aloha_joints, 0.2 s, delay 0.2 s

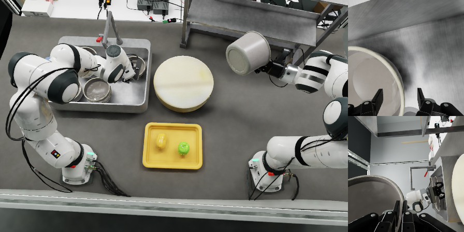R joints -10 -10 -4 -154 96 93 -50, 455 -351 346, 34 94 4, -5 6 -100, 9. L joints -38 19 12 -136 1 166 72, 507 289 53, 20 -3 -98, -96 17 -20, 59. Camera -190 7 1220, 35 0 -94, 4 -100 1
[-0.666, 0.326, 0.213, -2.373, 0.010, 2.896, 1.262, 0.66, -0.174, -0.179, -0.068, -2.681, 1.683, 1.631, -0.874, 0.10]

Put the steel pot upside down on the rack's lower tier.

[-0.666, 0.326, 0.213, -2.373, 0.010, 2.895, 1.262, 0.65, -0.194, -0.189, -0.106, -2.695, 1.687, 1.557, -0.728, 0.00]
